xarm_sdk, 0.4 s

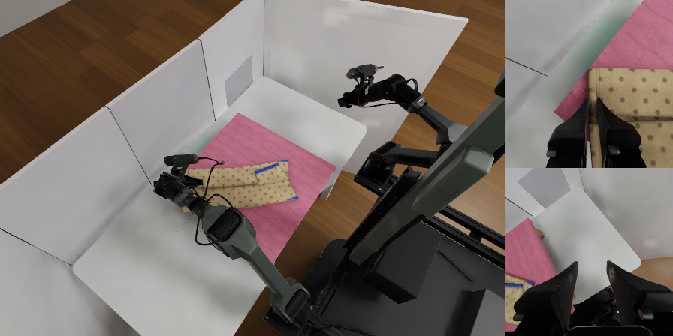R 211 -379 258, 54 -15 -83, -50 -85 -16, 43. L 533 189 119, 29 -37 -88, -77 -63 1, 12. Camera 10 463 1116, 31 -41 -86, -80 -60 0
right.set_servo_cartesian([210.9, -378.7, 258.1, -168.9, -32.3, -36.2])
right.set_gripper_position(370)
left.set_servo_cartesian([533.2, 188.6, 119.2, 179.6, -28.2, -50.6])
left.set_gripper_position(101)

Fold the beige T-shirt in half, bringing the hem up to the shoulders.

right.set_servo_cartesian([210.9, -378.7, 258.1, -168.8, -32.3, -36.3])
right.set_gripper_position(371)
left.set_servo_cartesian([528.2, 189.4, 111.7, 178.8, -27.2, -50.1])
left.set_gripper_position(0)
